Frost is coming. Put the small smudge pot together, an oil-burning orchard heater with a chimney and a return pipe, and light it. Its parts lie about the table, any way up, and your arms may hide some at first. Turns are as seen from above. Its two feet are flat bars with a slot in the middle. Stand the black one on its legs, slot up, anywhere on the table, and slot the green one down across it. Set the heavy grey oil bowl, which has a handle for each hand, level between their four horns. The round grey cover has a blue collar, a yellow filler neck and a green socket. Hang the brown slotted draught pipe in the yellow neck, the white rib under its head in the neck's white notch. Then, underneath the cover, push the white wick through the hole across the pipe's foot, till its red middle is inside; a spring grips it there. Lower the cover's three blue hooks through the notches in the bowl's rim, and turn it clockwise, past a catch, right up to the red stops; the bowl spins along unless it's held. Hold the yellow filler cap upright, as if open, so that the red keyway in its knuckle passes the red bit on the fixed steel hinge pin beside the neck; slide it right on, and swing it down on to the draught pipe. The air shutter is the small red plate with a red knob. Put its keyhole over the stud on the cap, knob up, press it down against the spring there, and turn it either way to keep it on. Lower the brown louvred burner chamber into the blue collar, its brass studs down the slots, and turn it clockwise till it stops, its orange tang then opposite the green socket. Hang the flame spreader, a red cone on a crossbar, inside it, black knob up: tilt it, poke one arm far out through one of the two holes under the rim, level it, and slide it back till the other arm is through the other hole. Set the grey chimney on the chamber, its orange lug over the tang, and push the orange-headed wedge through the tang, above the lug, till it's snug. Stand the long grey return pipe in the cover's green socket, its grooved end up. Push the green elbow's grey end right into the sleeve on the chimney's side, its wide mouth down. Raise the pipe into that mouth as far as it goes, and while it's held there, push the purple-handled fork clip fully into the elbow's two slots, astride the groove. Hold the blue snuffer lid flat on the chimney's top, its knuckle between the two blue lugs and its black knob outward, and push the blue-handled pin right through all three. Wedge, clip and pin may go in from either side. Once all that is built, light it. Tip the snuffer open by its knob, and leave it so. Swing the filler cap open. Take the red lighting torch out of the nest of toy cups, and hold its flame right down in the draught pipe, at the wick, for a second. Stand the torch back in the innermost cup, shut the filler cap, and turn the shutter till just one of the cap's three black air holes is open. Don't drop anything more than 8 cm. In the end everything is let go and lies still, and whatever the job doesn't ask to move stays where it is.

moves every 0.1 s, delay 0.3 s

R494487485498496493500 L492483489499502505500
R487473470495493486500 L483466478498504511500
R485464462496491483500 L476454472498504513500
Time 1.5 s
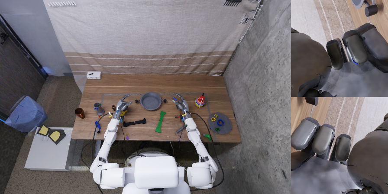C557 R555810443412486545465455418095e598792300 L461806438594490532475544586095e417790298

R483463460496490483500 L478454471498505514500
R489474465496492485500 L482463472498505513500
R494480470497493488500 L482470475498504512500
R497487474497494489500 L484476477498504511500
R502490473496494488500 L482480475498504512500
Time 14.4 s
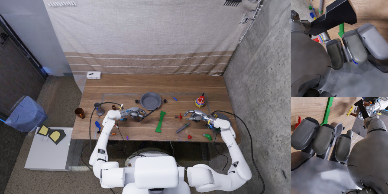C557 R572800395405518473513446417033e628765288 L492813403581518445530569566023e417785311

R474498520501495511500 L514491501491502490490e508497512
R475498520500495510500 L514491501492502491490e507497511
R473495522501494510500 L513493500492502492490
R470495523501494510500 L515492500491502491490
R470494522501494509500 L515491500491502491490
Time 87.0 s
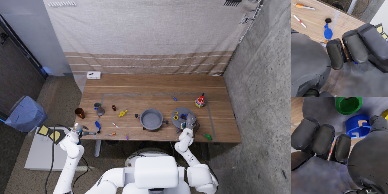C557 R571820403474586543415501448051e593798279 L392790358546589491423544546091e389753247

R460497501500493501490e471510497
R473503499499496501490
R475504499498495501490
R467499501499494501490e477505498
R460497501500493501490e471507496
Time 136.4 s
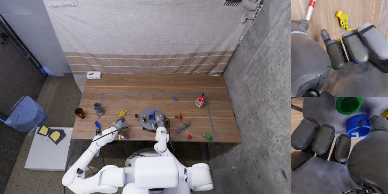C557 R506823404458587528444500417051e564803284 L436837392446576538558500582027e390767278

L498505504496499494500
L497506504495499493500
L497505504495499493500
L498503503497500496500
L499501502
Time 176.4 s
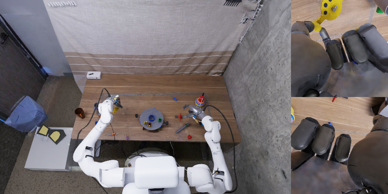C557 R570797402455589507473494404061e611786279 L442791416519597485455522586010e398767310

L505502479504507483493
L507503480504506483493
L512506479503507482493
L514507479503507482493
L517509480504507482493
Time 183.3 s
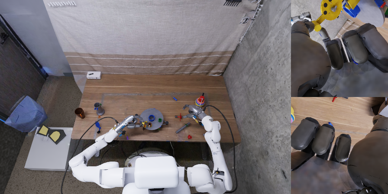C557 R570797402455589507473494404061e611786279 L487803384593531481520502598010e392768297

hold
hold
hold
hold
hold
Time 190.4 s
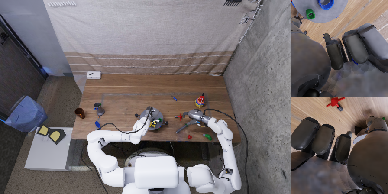C557 R574808391468595500524508403040e620777280 L511787387495600507508494599054e413761334

R505509494502490496500 L471497506500493491500
R504509493503489496500 L467500505499494491500
R505510492503488496500 L462502507498493491500
R505510492503488496500 L461502508499493492500
R505509493503488496500 L460503507500494493500
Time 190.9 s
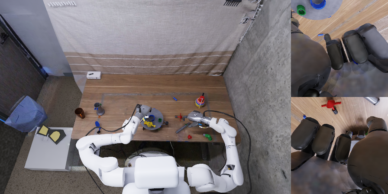C557 R576813387475597500544511411040e623774285 L499783390512599506497495600058e399759322

R504509493503488496500e507487514 L461505506500495493500
R504508493503488496500e508485514 L459507507500494494500
R504509491502488495500 L458509506499494495500
R504510491503488496500 L460509505499495495500e493500456
R504508493503488496500 L460510505499495495500e499513457
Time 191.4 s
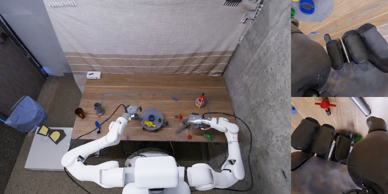C557 R578818383481598501563513423040e625770292 L481785392526596506488498599058e387755299

R504507492503487496500 L460514503498495494500
R503508491503487496500 L460515503498495494500
R501509489502487496500 L461513503498495494500
R501509489502487496500 L461513503498495494500
R501508490503488497500 L462512504499495495500e507514476
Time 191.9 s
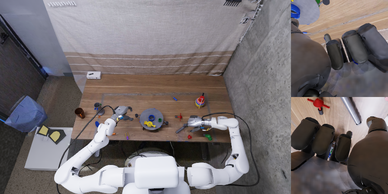C557 R580823379489599504579511440040e628761298 L463789394534594507481500598058e384755280

R501507491503488497500 L461512504499495495500
R501506491503488497500e505486505 L464511504499496495500
R500505493502490497500e506483504 L468509503499496495500
R501506493501492497500 L475507502499497496500
R502509491502489496500 L486504501
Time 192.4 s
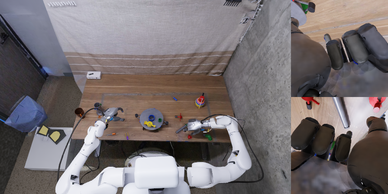C557 R582828374494600508591508459040e630756301 L446795396542590508475503597058e387760268

R503509491503488496500 L494501501
R500506492503489497500
R500503495502494498500e503491502
R501503496501495498500e503491502
R504505495501493497500
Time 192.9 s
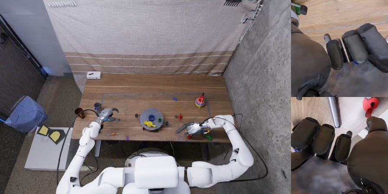C557 R583832370499599511597504477040e631751303 L438798396546589508473505596058e388762265

R502505494501493498500
R501504495502493498500
R502505495502493498500
R501503496501495499500
R501501498
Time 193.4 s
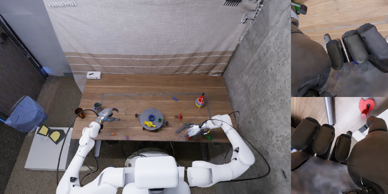C557 R584834368501599514599501488040e632749303 L437797396546588509473505596058e388762265

hold
hold
hold
hold
hold
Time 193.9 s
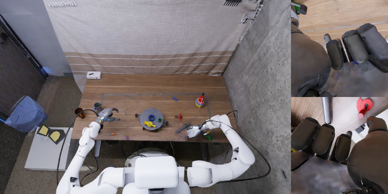C557 R584835367501599516600500494040e632749304 L437797396546588509472505596058e388762265

hold
R500511501500500499493
R501521503501500499493
R499524503500500500495
R499522501
R498516502
R499513502e499501504
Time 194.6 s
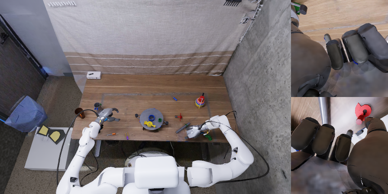C557 R585840368503598517600498494032e631750304 L437797396546588509472505596058e388762265

R499507501500501501472e500498503
R501503499500501500472
R501501500500500500493
R501501499500500500493
R500501500500500500493
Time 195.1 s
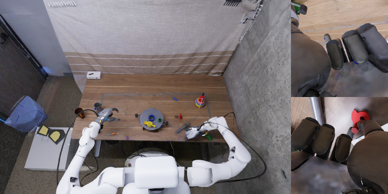C557 R585846369502599517600499494010e630753306 L437797396546588509472505596058e388762265

R500493499
R500486499
R500481501
R500480502
R500487502
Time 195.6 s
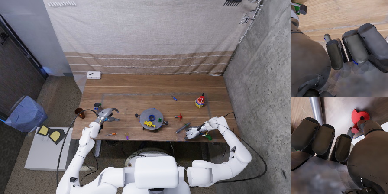C557 R585845368502599517600499494010e631752306 L437797396546588509472505596058e388762265

R500495502
hold
hold
R497477507500508500493
R493456513500516500493
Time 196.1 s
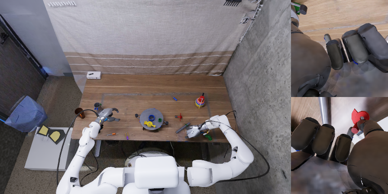C557 R585839369502599517600499494010e632749305 L437797396546588509472505596058e388762265

R492451520501518499493
R488458519501518498493
R481474517501517498493
R476487515501516498493
R479496509500511499493
R476499507500509499493
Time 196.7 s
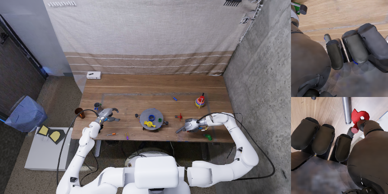C557 R578820376506599515594500465010e634743302 L437797396546588509472505596058e388762265

R469500508500510500493e496519496
R464500507500510500493e494528497
R476499504501506501493
R476498505501506501493
R470500508500508500493e490529502
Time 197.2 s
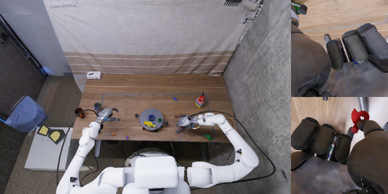C557 R564818381511599513584498446010e633745300 L437797396546588509472505596058e388762265

R460499506500508501493e486537504
R473497504501505502493
R474496504501505501493
R470498506500507500493
R459497505500507502493
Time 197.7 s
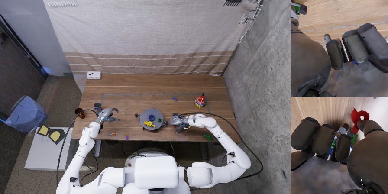C557 R550818384512598512576498435010e629758301 L437797396546588509472505596058e388762265

R474498503500504501493
R473496503500503501493
R469495506501506500493
R459493505501506501493
R473496501500503501493
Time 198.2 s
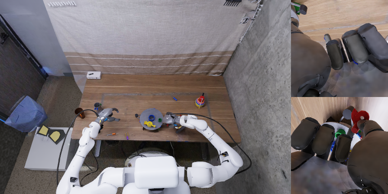C557 R537817386514598511569498427010e623767305 L437797396546588509472505596058e388762265

R473495502500503501493
R469495505500506500493
R458492503500505502493
R473495501
R475495501500503501493
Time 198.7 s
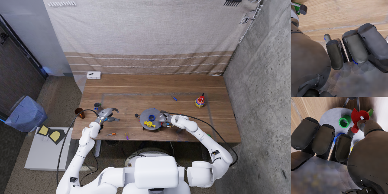C557 R524815389516598510561498420010e613776311 L437797396546588509472505596058e388762265

R474495504500505500493e481504518
R468494502500503501493e481502519
R475495502500502500493
R482497500
R487502501500502501493
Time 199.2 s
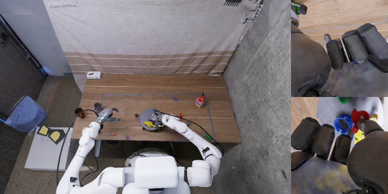C557 R509812391515598509554499416010e602782318 L437797396546588509472505596058e388762265

R489504503
R489506500499501500493e498495509
R492505500e501493510
R493503501500501500493
R493504501
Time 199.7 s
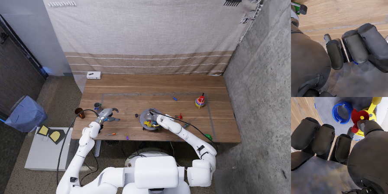C557 R501812391515599509551500414010e595784322 L437797396546588509472505596058e388762265

R492504501500502500493
R493503501e499496507
R495501499e503494506
hold
hold
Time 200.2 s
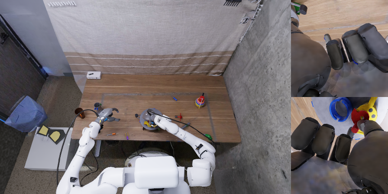C557 R498814392515598508549499413010e594783324 L437797396546588509472505596058e388762265

hold
hold
Re508489507
Re515478515
Re516472519
Re515470519
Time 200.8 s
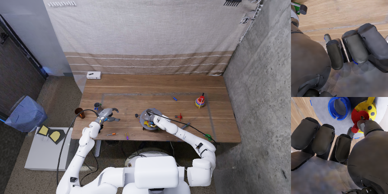C557 R498814391515599508549499413010e595780326 L437797396546588509472505596058e388762265

R502501500e516466520
R504502501e514469517
R505502501
R505502501
R504501501
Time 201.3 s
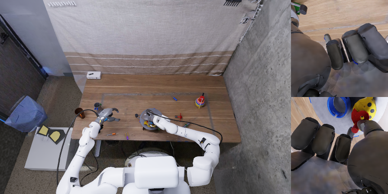C557 R496814391515598508550500413010e600771333 L437797396546588509472505596058e388762265

R503500502
hold
hold
hold
hold
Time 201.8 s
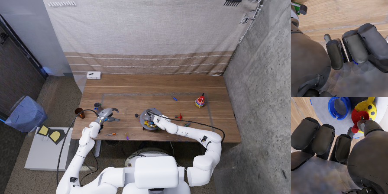C557 R497814391516598508549499413010e602766335 L437797396546588509472505596058e388762265

hold
hold
R500502499508500504493
R500505498516500507493
R500511489508499504493
R498511487
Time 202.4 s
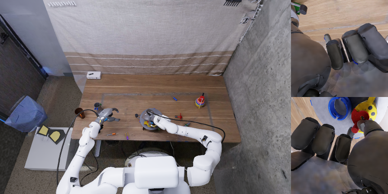C557 R498814393514598511549503413010e603766335 L437797396546588509472505596058e388762265

R500503498
R503502501
R501503499
R498502498
R498502499
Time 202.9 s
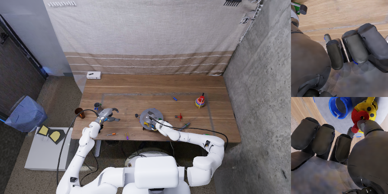C557 R498816391509597521549514414010e607769329 L437797396546588509472505596058e388762265

R500502501
R500501501
R498501499
R500502500
R501502502
